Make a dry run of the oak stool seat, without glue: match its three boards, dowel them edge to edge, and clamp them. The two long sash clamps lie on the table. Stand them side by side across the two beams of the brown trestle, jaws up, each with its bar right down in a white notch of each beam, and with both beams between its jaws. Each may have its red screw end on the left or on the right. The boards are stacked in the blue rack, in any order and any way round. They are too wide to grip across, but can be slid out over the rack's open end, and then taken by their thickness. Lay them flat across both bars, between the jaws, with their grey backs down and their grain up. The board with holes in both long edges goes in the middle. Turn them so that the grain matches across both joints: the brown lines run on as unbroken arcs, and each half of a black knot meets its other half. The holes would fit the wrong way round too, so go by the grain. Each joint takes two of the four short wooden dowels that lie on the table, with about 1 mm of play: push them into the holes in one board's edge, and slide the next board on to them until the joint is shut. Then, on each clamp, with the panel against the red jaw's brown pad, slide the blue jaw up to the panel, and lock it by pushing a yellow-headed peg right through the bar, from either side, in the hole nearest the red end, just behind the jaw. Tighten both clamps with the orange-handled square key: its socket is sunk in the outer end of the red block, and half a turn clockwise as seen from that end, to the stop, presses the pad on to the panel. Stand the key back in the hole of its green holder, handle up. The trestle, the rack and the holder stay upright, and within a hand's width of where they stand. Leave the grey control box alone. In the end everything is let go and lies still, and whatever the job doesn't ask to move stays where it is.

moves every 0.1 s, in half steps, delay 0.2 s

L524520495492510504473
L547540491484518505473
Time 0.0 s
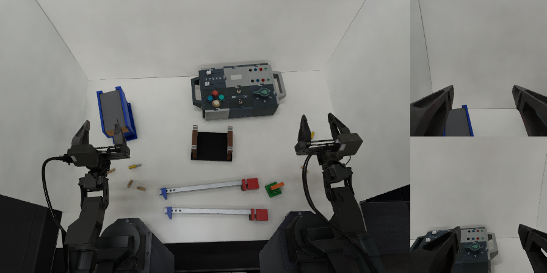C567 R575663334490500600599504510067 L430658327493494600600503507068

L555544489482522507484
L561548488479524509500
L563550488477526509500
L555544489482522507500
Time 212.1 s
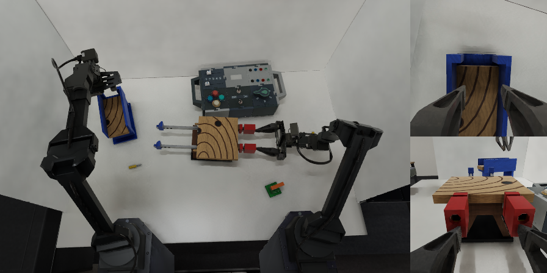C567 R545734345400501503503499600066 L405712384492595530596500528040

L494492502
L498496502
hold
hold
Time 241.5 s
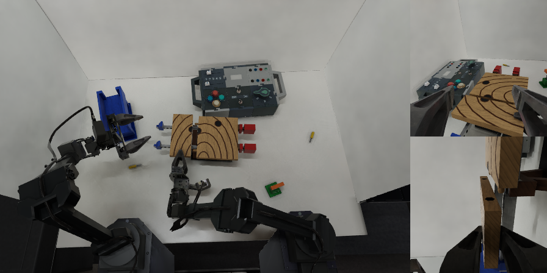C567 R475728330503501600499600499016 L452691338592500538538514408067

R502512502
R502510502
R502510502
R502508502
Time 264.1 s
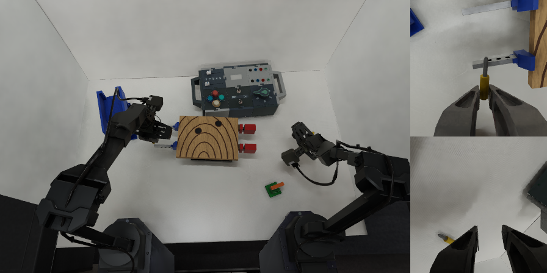C567 R590742354496583556435456562027 L455719337500600500599500483008

R529496522486488471500 L542528533506480498493
R535500522476486467500 L534544528506484498493
R539502522472484468500 L527552524506492498493
R539502520469486476500 L515550519
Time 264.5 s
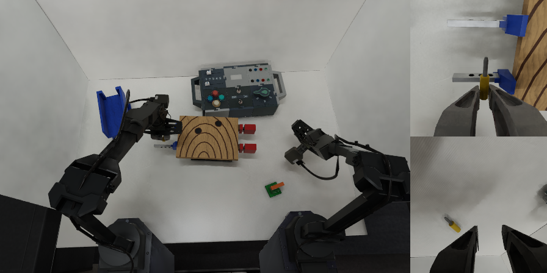C567 R595742356507588548425474560027 L462725340500600500600500496008

R539504520467486482500 L509550513
R543504521465486490500 L505536510
R547502521462488494500 L503524512
R533498516476494499500 L503508512
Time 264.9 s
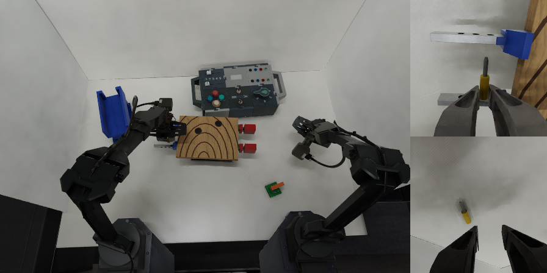C567 R601744357514594532417494555027 L464733342500600502600500497008

R527498516480492505500 L505500510
R527496520482488507500 L505494510
R529496518480490507500 L505492510
R523494515488496505500 L505492510
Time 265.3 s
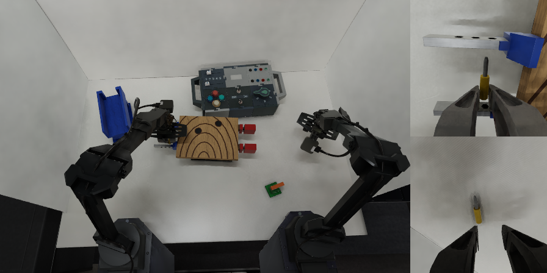C567 R606745359512598515413503549027 L464736342500600501600500497008

R517494515492494506500 L505492510
R517492515492492508500 L503492510
R519492515491492510500 L504494508
R521492513491492510500 L504496506
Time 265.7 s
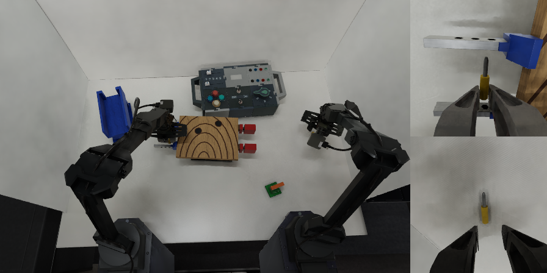C567 R609746359507600506411504546027 L464736343500600502600500497008

R521492515491492510500 L502496504
R517492515494494508500
R509490513
R505488512
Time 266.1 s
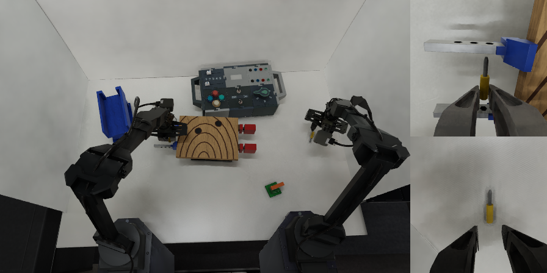C567 R612747360501600500409501542027 L464736344501600503600500497008

R505488512
R505488514
R503488512
R504490508
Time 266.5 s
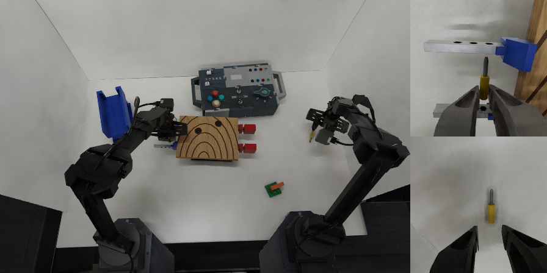C567 R612747361499600498409500541027 L464736344501600503600500497008

R502494504
R502494504
R502494504
R502496502
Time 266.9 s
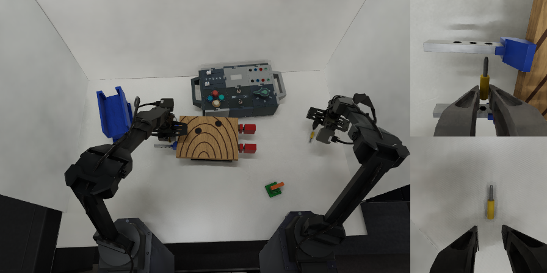C567 R613746361500600499409500541027 L464736344501600503600500497008

hold
hold
R496514498 L500500502498500500493
R492530498 L500500506
R490542495 L502500506496502502493
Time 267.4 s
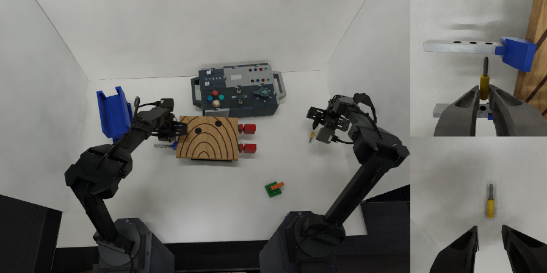C567 R613746362500600500409500541027 L464735344500600502600500497008

R489548489 L500504504
R491540487 L498508500
R491534489 L498508502
R491532489 L498508500
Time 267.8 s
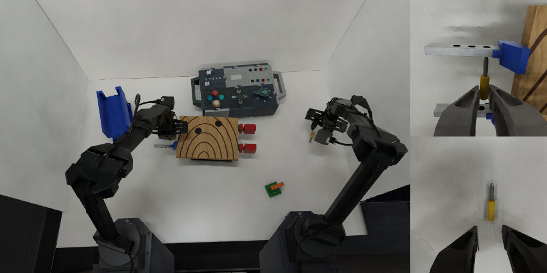C567 R613751362500600501409500541027 L465734345500600502600500497008

R491530489 L498508500
R491530487 L498508500
R491524489 L498508500
R491520489 L498506500
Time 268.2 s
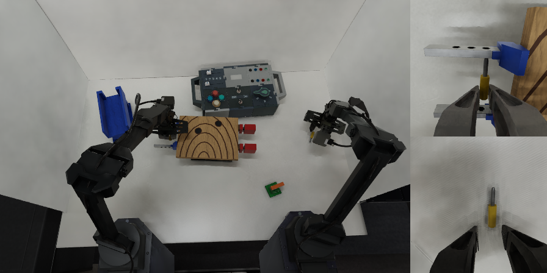C567 R613754362500600501409500541027 L465735345500600501600500497008

R491516489
R491512489 L498502502
R491512489 L498500504
R491512489 L498500506
